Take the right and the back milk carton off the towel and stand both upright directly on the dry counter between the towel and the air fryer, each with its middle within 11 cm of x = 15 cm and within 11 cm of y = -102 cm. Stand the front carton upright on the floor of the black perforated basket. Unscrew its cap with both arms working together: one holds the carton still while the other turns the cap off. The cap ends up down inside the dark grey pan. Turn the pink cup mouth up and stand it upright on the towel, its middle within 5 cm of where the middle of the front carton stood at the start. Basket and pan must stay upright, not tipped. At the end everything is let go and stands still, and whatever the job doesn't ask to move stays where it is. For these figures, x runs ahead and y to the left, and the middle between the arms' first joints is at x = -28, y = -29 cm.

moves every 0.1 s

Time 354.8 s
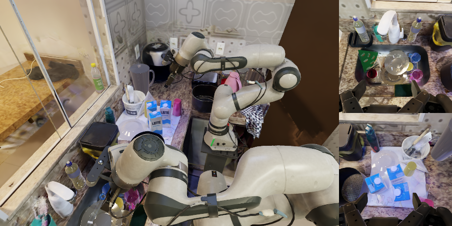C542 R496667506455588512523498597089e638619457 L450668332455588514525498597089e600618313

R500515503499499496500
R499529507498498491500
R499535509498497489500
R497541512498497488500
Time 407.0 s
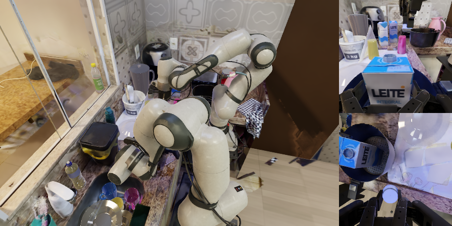C542 R493705477496599486504514599033e607596471 L468725440528535589595501470089e513603356

R526498531502503500490 L501494498
R528498532502503500490 L501493497
R531498537502503499490 L502492496
R526498530 L502494495
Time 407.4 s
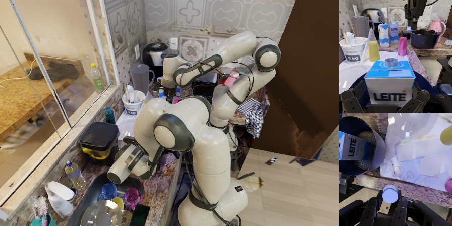C542 R500705486496599487507513599033e614599468 L467723441528534590596500470089e513602355

R526498531501503500490 L503493494
R528498533502503500490 L503492493
R532499538502503499490 L504491492
R526498530502503500490 L504493492
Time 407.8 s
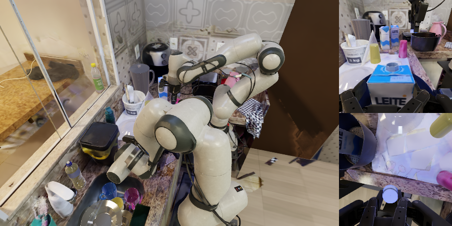C542 R508706495496599489510512599033e619602465 L467720441527533591596500471089e514601353

R527498531502503500490 L504492492
R528498532502503500490 L504491491
R533499537502503499490 L504489491497501500500
R526498530501503499490 L504491491
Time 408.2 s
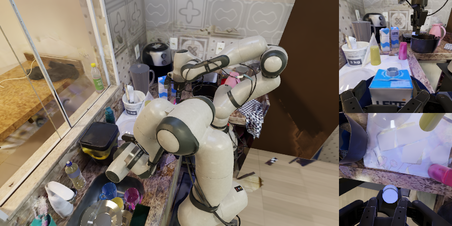C542 R516706504496599490512510599033e622604461 L466716440527532591596500471089e515599350

R528498531501503499490 L504490491497501500500
R529498532502503499490 L504490491497501501500
R533499537502503499490 L504488491497501501500
R527499530502503499490 L505491492497501501500
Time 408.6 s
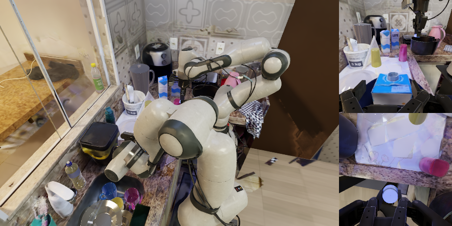C542 R523707513497600491515509598033e624606458 L466712440527532591596500471089e517597346

R529499531502503499490 L505491492497501501500
R531499532502503499490 L505490492497502501500
R535499536502504499490 L505489492497502501500
R529498530501503499490 L504492493497501501500
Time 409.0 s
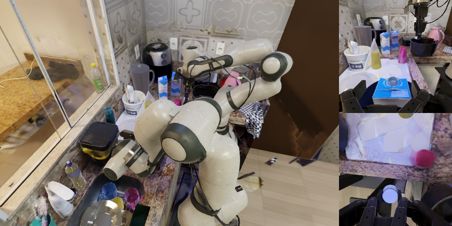C542 R531708521497600493518508598033e624607454 L466707439527532591596500471089e518596342

R530498531501504499490 L505492493497501501500
R531497533502504499490 L505491494497501500500
R535497538502504498490 L506489495
R529496533502503498490 L505492495
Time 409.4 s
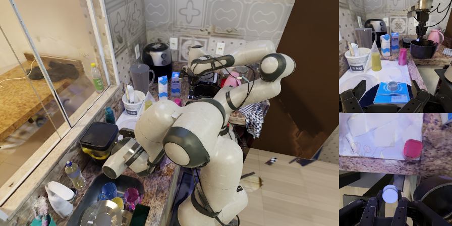C542 R539709529497600494521507598033e624607451 L466703439527531591596499471089e520594339

R530496535502503498490 L505492496498501501500
R532497538502504498490e490492503 L506491497499500501500
R536498543502504498490e488490506 L506490498
R530498537501504498490 L506493498
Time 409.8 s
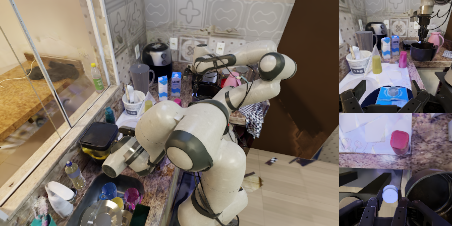C542 R548709536497600495523506597033e623607451 L466699439527529592596500472089e521593336

R531498538502504498490 L507493501499500500500
R533499541502504497490 L508493502
R537500545503504497490 L508492504499500500500
R531500539502503498490 L507495504
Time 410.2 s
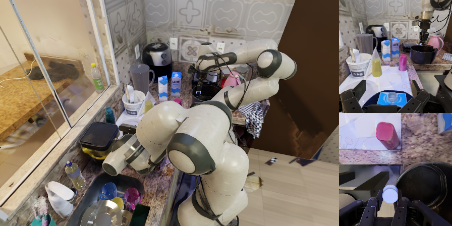C542 R556709544497600496526505596033e622606452 L467695440527528592596500472089e522593334

R533500540502503497490 L507495506499500501460
R535501542503504497490 L508494508500499501460
R540501546503504497490 L508493510500499500460
R534501539503504497490 L507496509500499500466
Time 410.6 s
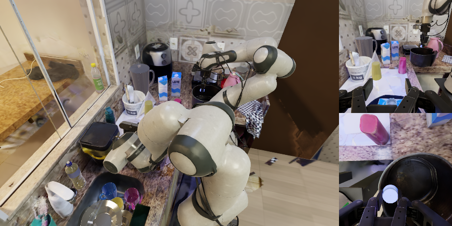C542 R564711552497600497529504596033e619603454 L468692442527526593596500472062e523592332

R534506538502504497490 L507496510500498500475
R534512539503504497490 L507496511500498500484
R538517542503504497490 L508495513500498500493
R532514535502503496490 L507497511
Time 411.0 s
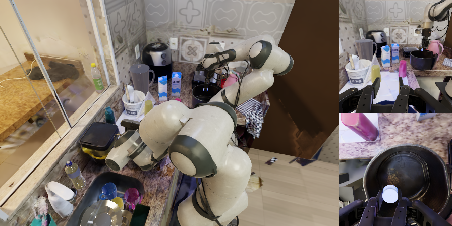C542 R571715560497600498532503595033e615601459 L469689445527523593596500473042e524592332

R527522530502502496490 L507498512
R521530527502501496490 L507498513500498500500
R518539525502500496490 L507497515
R516532521501500496490 L506499513
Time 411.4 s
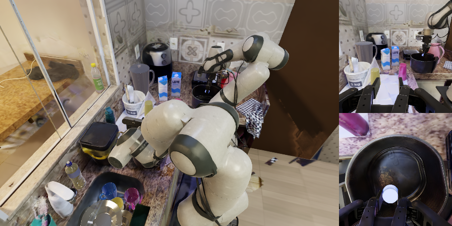C542 R575723564497600499533502594033e610597466 L471687448526521594596499473042e525592332

R513535517501500496490 L506499513500498501500
R510538514501501496490e464489544 L506498515
R507544513501501497490 L506497517501498501500
R507534511 L505499514
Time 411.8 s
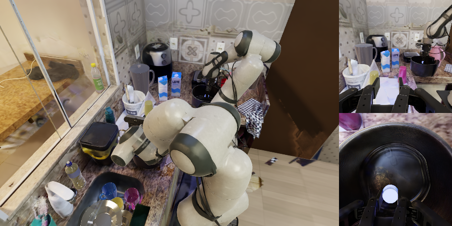C542 R576735565497600498532503595033e603595477 L473685451526519595597498474042e525592332

R510535512502501497490 L505499516
R511537514502501497490 L505498519501498502500
R512535514503501496490 L505498519501498502500
R516532517504500494490e372505545 L507498522501498503500
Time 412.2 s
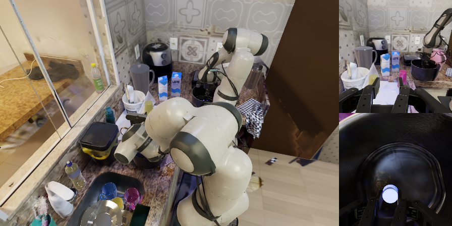C542 R573746563492600495533507594033e590594488 L475683455525516596597498475042e526592333

R519529521505500491490e375512542 L507498524501498503500
R521526522505499490490e390516538 L508497527501498503500
R522531516503499491490e410521540 L509497529502498502500
R521531511501499492490e432522539 L508498529502498502500
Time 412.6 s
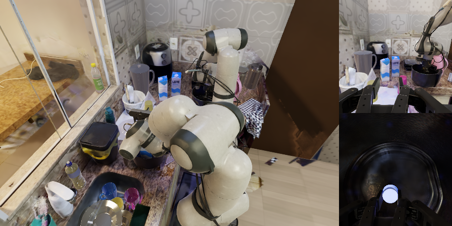C542 R574751565495600500533502594033e568594494 L478679461523512597597498477042e526592334

R519527509500499493490 L507499529502498502500
R515515512501500494519 L506501528501498503500
R510505516502500497519 L506502528501498503500
R507500516503500498519 L506503527501498503500
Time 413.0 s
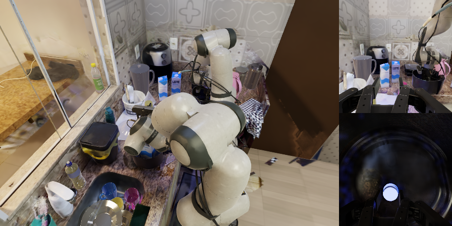C542 R577756564500600497532502595045e559598499 L481676467522507597598498478042e527592335

R506498516503501499512 L505504526501498502500
R505484514 L504505524501498502500
R505469514 L504505522501498502500
R502465511 L503506519501498503500
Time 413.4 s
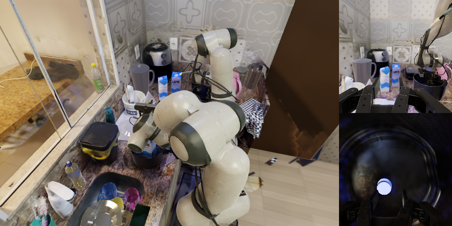C542 R581752568504600500531499595052e562597497 L483674472521504598598497480042e527593338

R493458504501502503500e614482456 L502506518501498503500
R487456497500502506500 L502506517501498503500
R487451495500503507500e635496443 L502506516
R491453500502503507500e615500446 L502507514
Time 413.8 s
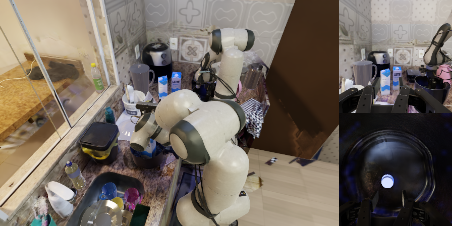C542 R579745566506600496529502596052e580593489 L483673474519502598598498481042e527593339

R495445506505504507500e599505441 L502507514500499502500
R497444509505505506500 L502507514501499502500
R498450507503504504500 L502507514
R499459505502503502500 L503507514
